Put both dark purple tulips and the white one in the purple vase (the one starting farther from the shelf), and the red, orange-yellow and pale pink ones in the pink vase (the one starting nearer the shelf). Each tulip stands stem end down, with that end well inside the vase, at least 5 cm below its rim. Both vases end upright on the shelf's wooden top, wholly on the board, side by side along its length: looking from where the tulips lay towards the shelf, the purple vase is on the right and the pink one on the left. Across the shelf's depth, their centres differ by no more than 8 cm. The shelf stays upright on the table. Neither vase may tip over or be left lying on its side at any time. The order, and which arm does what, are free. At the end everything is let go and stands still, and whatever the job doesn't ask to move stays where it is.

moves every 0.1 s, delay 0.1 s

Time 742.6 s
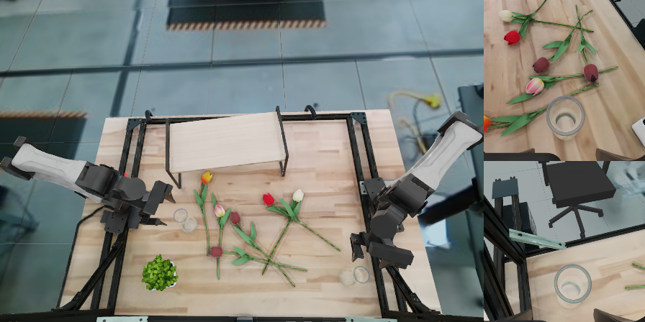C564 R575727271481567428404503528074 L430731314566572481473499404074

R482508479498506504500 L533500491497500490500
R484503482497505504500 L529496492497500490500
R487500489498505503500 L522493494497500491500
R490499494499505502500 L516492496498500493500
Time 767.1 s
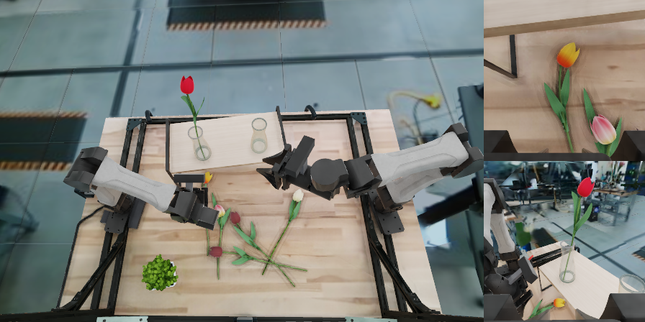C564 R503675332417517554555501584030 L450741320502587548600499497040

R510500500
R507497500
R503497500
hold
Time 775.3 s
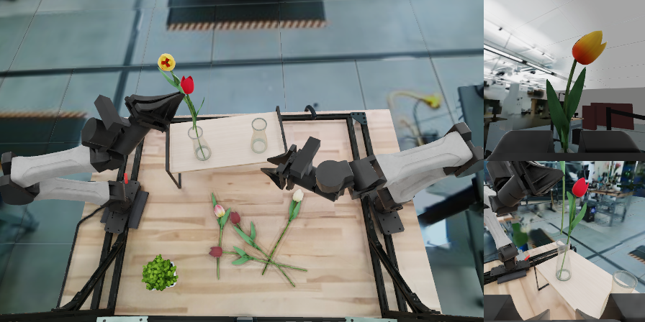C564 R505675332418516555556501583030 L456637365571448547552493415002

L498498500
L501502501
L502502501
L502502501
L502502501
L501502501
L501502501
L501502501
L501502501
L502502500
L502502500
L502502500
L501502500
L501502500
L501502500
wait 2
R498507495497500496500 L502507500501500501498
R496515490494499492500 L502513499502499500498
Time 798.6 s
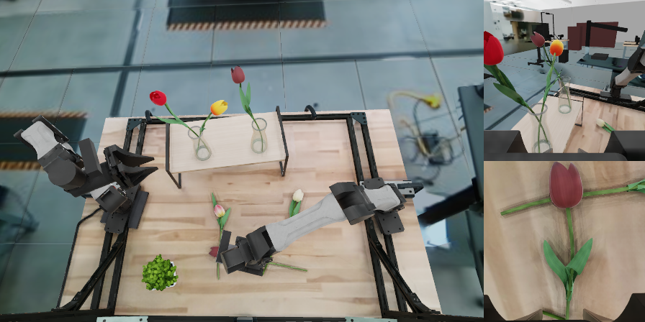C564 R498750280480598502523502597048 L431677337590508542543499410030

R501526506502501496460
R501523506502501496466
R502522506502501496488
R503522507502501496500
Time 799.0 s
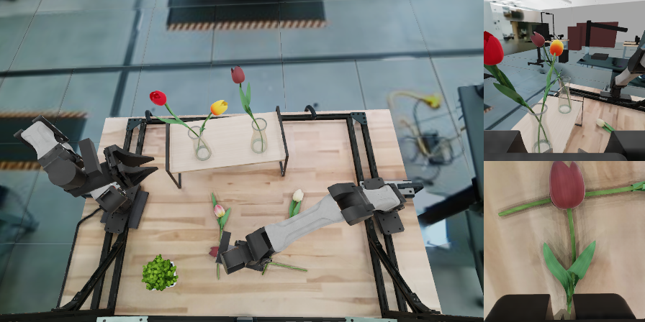C564 R498751279480598502523502597000 L431677337590508542543499410030

R503522507502501495500
R503520507502501495500
R503497504501501497500
R502470500
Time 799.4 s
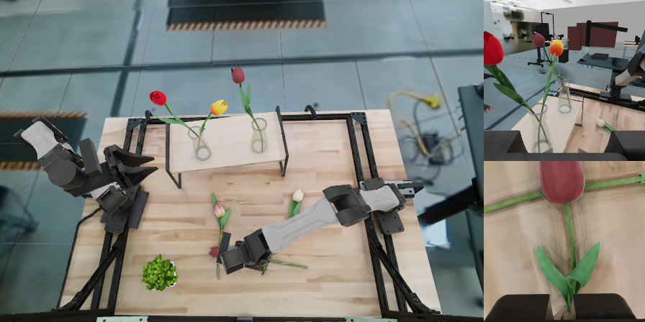C564 R499757281484599504524500597000 L431677337590508542543499410030

R498446506501500504500
R493428513502500508500
R486417529504500515500
R479406543505500522500
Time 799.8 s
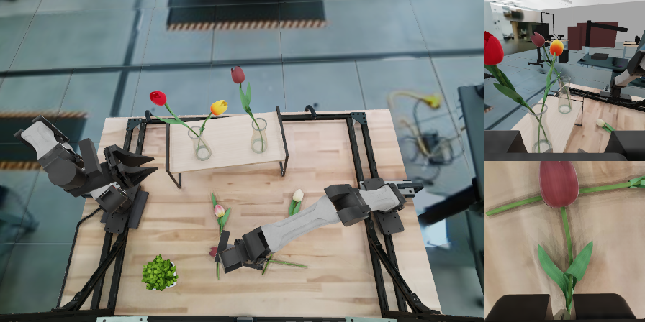C564 R498749282483598505525499597000 L431677337590508542543499410030

R474399552507500528500
R473403557509500530500
R474411555511500530500
R474419552512500530500
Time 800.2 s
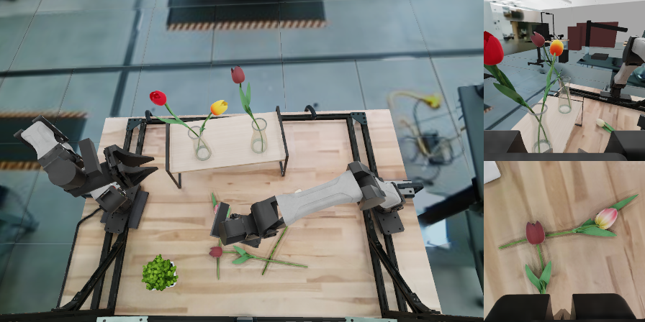C564 R490724299459590511528501596000 L431677337590508542543499410030

R477420551514501530500
R479415551514503531500
R482407550515504533500
R484401549515505535500
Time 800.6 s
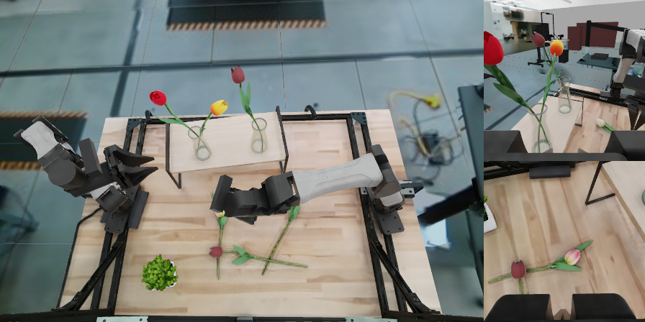C564 R484707314439576523531496595000 L431677337590508542543499410030

R491399547515506535500
R496398546515508535500
R503398545514509534500
R509397544514510533500
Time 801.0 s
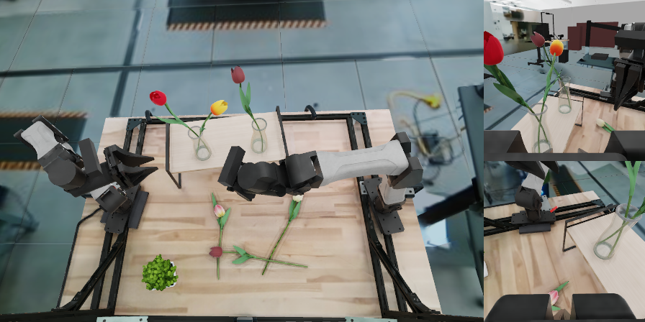C564 R481684327422552536539494592000 L431677337590508542543499410030

R516397544512509531500
R522398544511509531500
R529402546509508529500
R534405547508507527500
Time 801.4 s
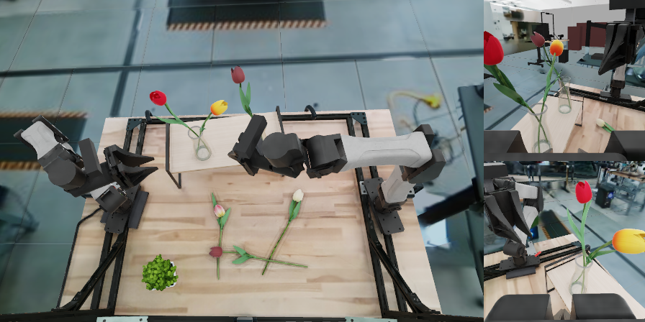C564 R484661340415526547548497588000 L431677337590508542543499410030

R537412549508506525500
R539419549507504523500
R538434548507502519500
R536447545507500516500
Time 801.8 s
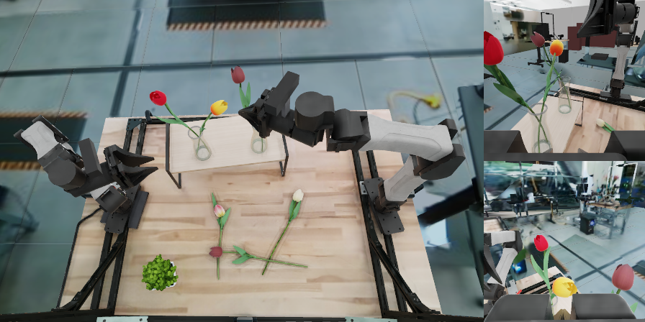C564 R493641360418505557557503582000 L431677337590508542543499410030

R529465535507498511500
R523476526506496508500
R515481508505494505500
R512480496504494505500
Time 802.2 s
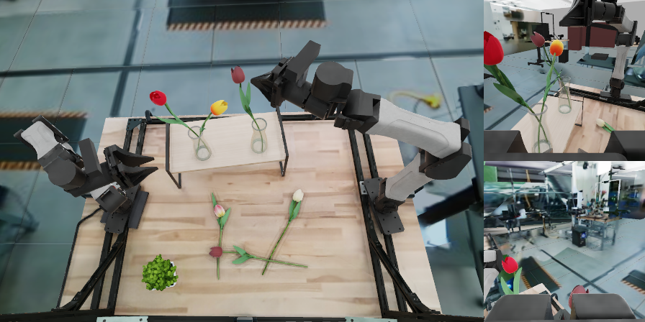C564 R499639374420500560560504580000 L431677337590508542543499410030

R510477488504494505500
R511477488504495505500
R512477489504496505500
R513478490504497505500
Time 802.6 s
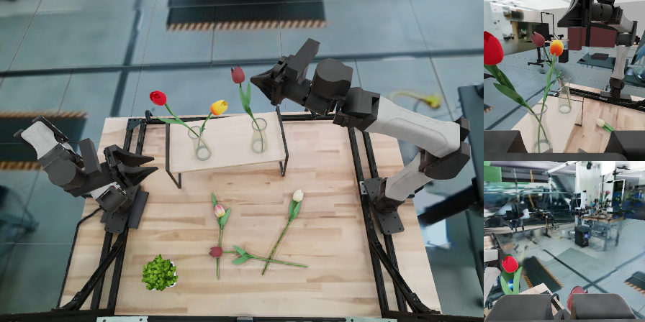C564 R498638373418499557557504582000 L431677337590508542543499410030

R512479492503498504500
R508484494502499504500
R503492497
R498500499
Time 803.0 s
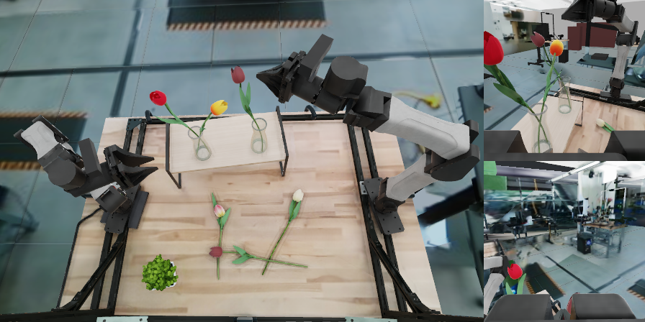C564 R502632372418492556556504583000 L431677337590508542543499410030

R497504500
R497504500
R497504500
R497504500
R497504500
R498504501
R498503501
R497503500
R498503500
R498503501
R499502501
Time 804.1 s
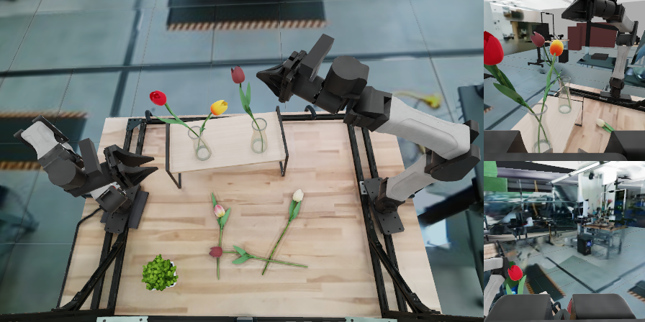C564 R502632372417493556556504583000 L431677337590508542543499410030

hold
hold
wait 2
R498511489498498494540
R495523478495496488540
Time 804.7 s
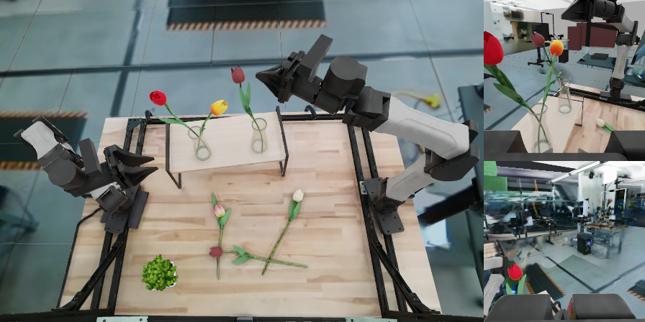C564 R501633371417494556556504583008 L431677337590508542543499410030

R493540462492494480540
R493553454489493475519
R496565450488494470500
R498572450487494468500
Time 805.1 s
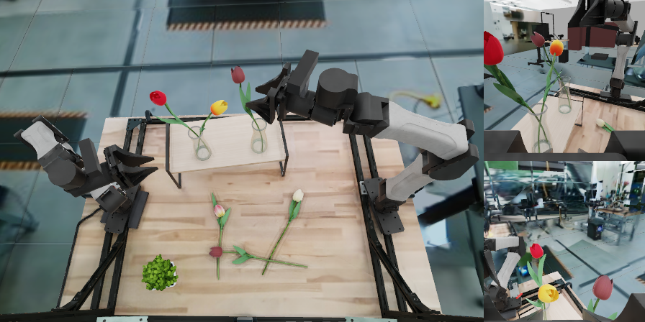C564 R497643356412513546546501589047 L431677337590508542543499410030

R502574450487495467500
R506574450488496466500
R509571449489496467500
R512568448489497468500
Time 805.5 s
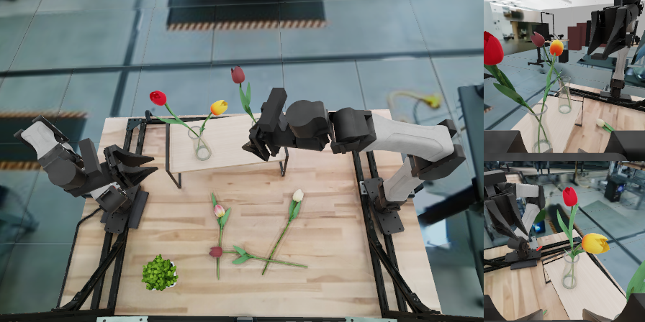C564 R493663338417545534537498593047 L431677337590508542543499410030

R514567448490497468500
R515565448490497469500
R516564448491497470500
R518563446491497470500
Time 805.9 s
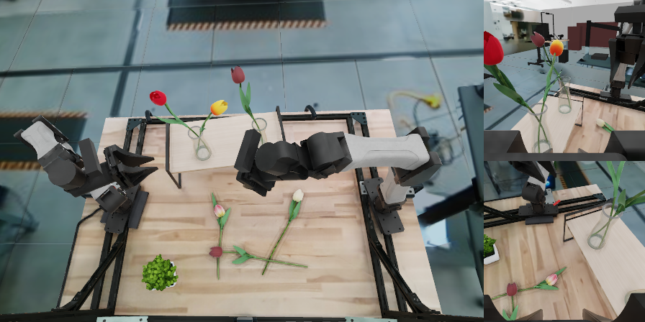C564 R494682320433570524530496595047 L431677337590508542543499410030

R519561444490497471500
R519560443490497471500
R521560443490497472500
R521559444490497472500
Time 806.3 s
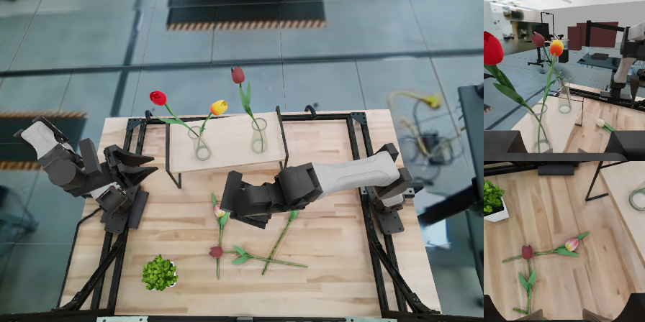C564 R495701302453587515523496597047 L431677337590508542543499410030

R522561447491498474500
R520562450491498476500
R516563460492499480500
R510563467493500485500
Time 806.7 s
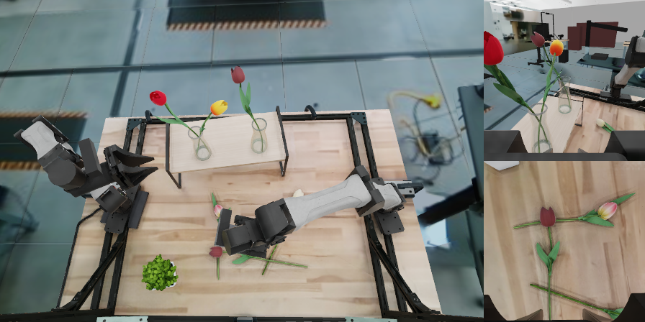C564 R500722286476597508518496598047 L431677337590508542543499410030

R504555481494502491500
R499551489496502496500
R494534492496502500500
R491520493496502502500
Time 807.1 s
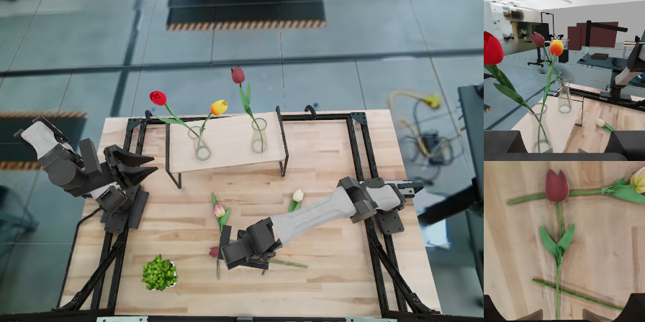C564 R503736283486599507518496598047 L431677337590508542543499410030

R491510493496502503500
R494508494496502502500
R496508496497502501500
R498508496497501500500
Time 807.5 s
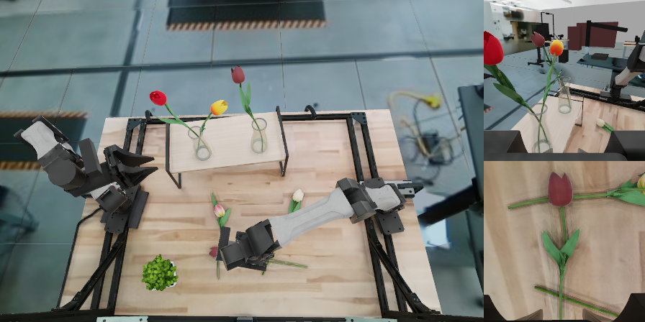C564 R501737282483598505518498598047 L431677337590508542543499410030

R499506498
R499504499
R499502500
hold
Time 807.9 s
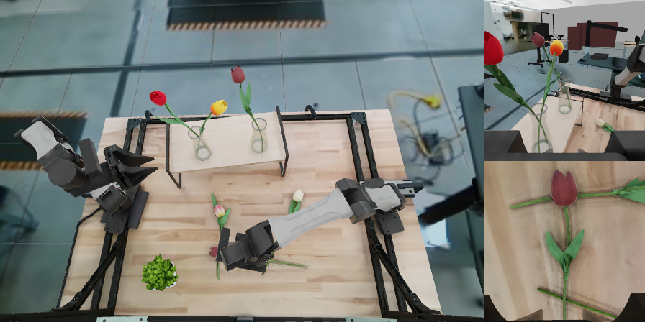C564 R501739281483598503518500598047 L431677337590508542543499410030

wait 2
R499508503501501499500
R497517505
R496525505
R496531507
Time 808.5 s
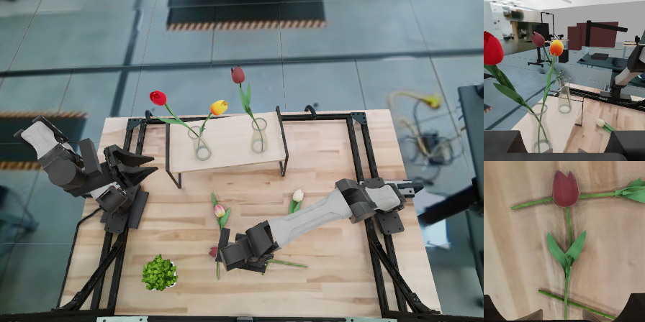C564 R500741281483599503519500598047 L431677337590508542543499410030

R496531506
R494527506
R493522505
R492518504
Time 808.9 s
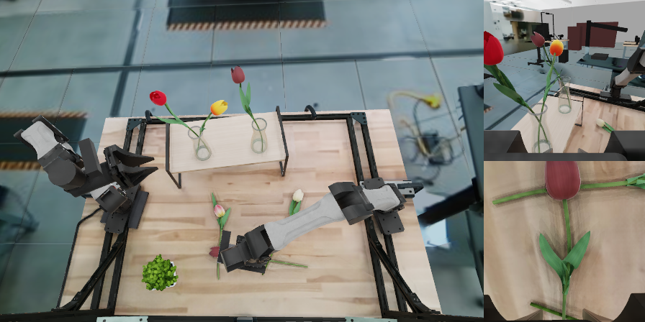C564 R501750282485599504519499598047 L431677337590508542543499410030

R493515505
R495512505
R497511504
R499510502
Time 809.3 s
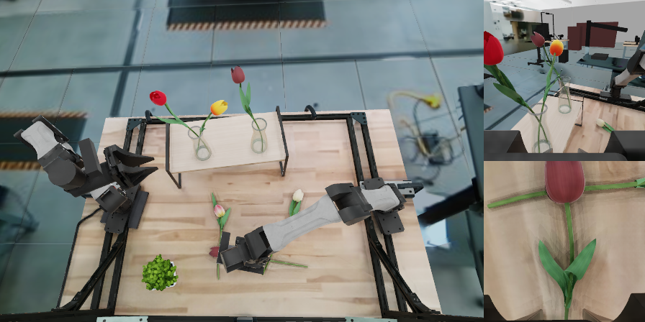C564 R499753281483599503519500598047 L431677337590508542543499410030

R499508502
R500506503
R500504503
R501504503
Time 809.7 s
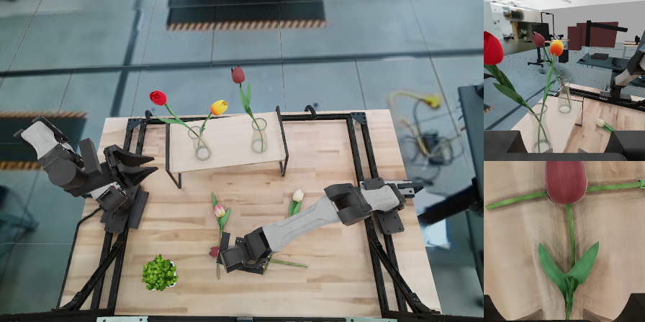C564 R499754281483598503519500598047 L431677337590508542543499410030

R501504503
R501504503
R501503503
R501503503
R500501503
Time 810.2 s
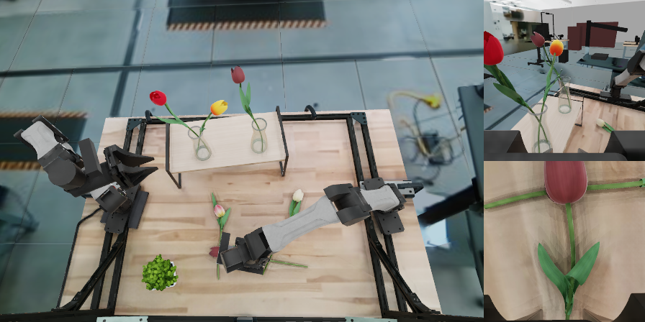C564 R499755281484599503519500598047 L431677337590508542543499410030

R500500503
R499500502
R499499502
R499499502
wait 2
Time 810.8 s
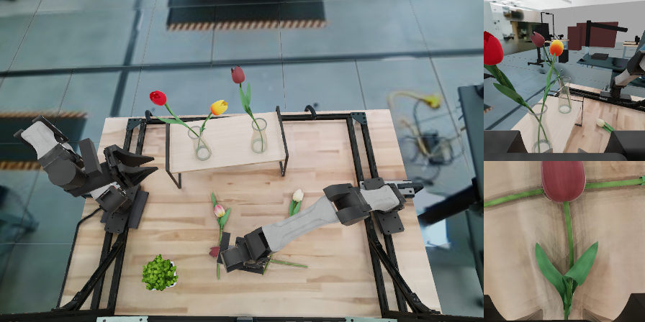C564 R499756282484599503519500598047 L431677337590508542543499410030

hold
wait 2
R500499500500500500460
R500499500500500500460
R500499500500500500466
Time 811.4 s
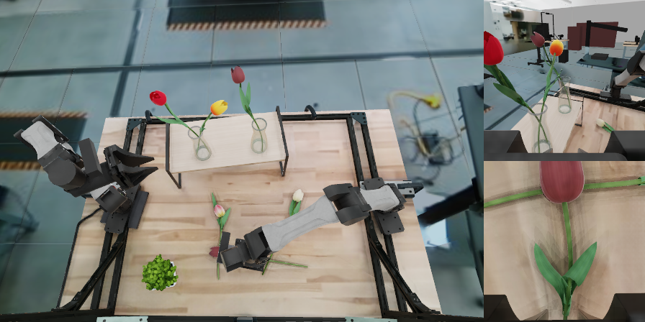C564 R499756282484599503519500598012 L431677337590508542543499410030

R500499500500500500488
hold
hold
hold
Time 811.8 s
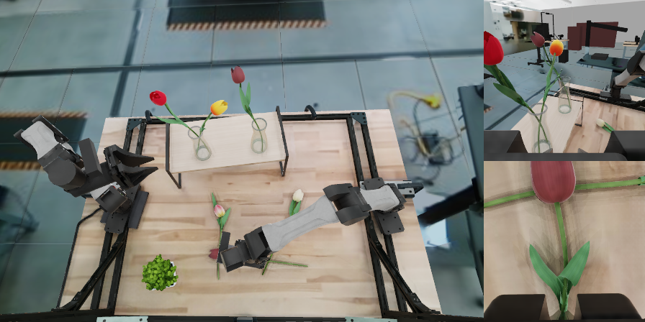C564 R499756282484599503520500598003 L431677337590508542543499410030

R500490500
R500481500
R501471500
R501463499
R501468499
R502475500
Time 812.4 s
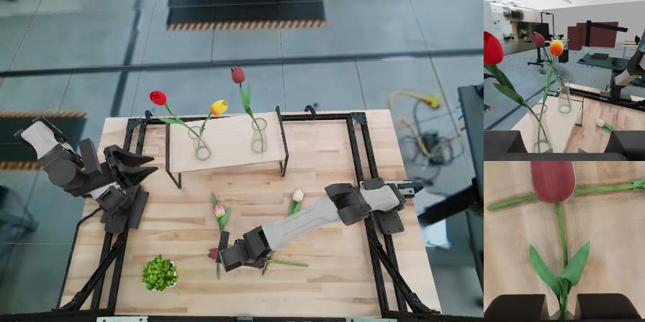C564 R499751282484599503520500598003 L431677337590508542543499410030

R503481500
R503483500
R501483499
R499484499
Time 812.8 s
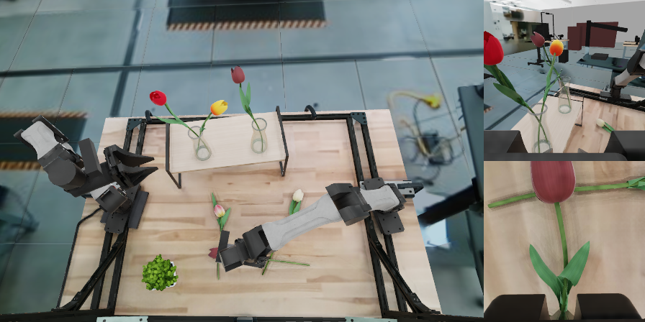C564 R500750282486599504519499598003 L431677337590508542543499410030

R498485498499500503498
R497487498499500503498
R498489498499500503498
R498492499
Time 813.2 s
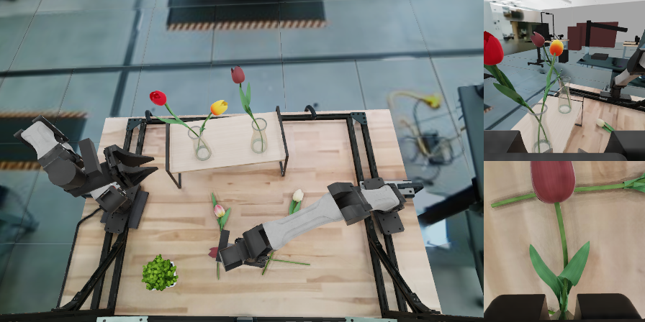C564 R500747282485599504520499598003 L431677337590508542543499410030

R499496499
hold
R500504500
R500504500
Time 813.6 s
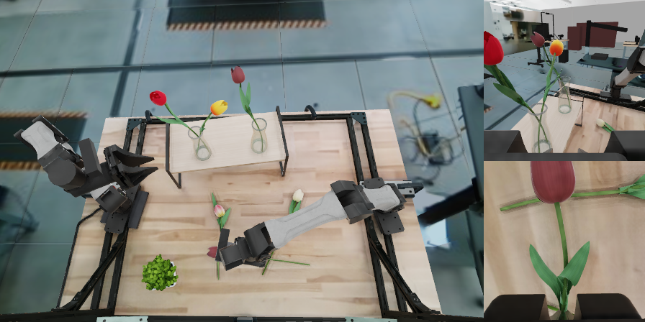C564 R500745282483599503520500598003 L431677337590508542543499410030

R500504500
R500504500
R500504500
R500504500
R500504500
R500504500
R500504500
R500503500
R500503500
R500503500
R500503500
R499493504501500502498
R497482508501500504498
R493463519503502510498
R490444530504503515498
R485426542506504522498
R479417550507505527498
R479418554508505529498
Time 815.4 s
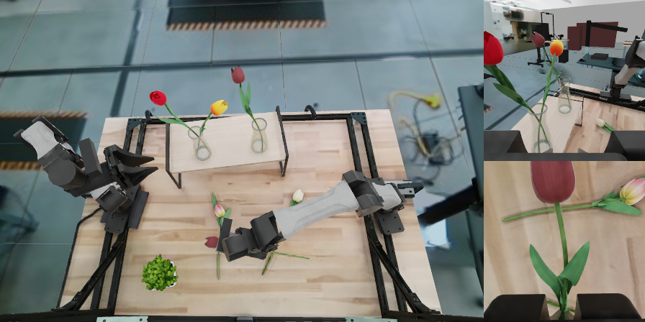C564 R498729291469595508524500597003 L431677337590508542543499410030

R481425555509505528498
R484430554510505527498
R486432554510505527498
R487430554510506527498
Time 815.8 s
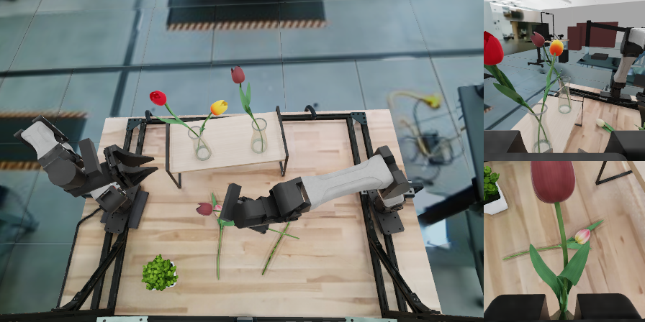C564 R494707306445582517530500595003 L431677337590508542543499410030

R489427554510507528498
R490424553510507529498
R493424553510508529498
R496424553510508528498
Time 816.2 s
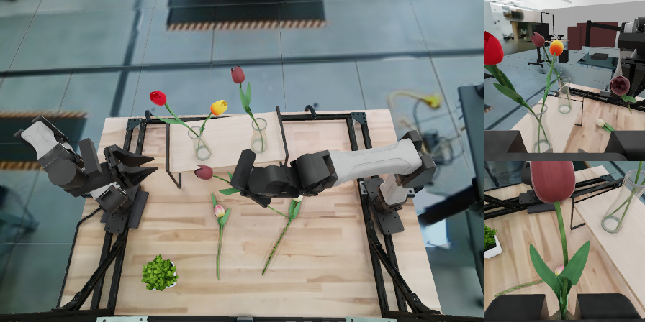C564 R491686321427563527537502593003 L431677337590508542543499410030

R497424553510508528498
R500426552510508527498
R502428551510508526498
R506428549510507525498
